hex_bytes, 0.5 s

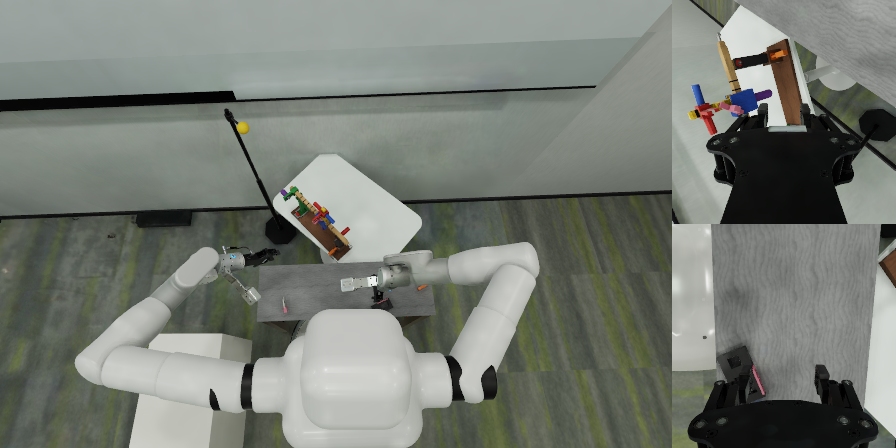R 116 1221 244, -15 99 7, -5 -7 100, 53. L -240 1120 340, 61 71 35, -66 70 -28, 33. Camera 1368, -2 93 38, 100 2 0

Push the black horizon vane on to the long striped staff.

7B277185282A7C67773BA800800800800800800876
